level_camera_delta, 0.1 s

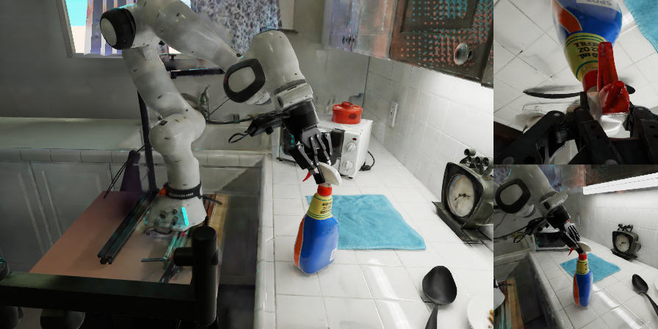R 176 299 644, 38 86 -35, 68 0 73, 33. Camera 741, 0 39 92, 100 0 0

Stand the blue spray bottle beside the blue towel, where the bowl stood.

R504503504500498499467
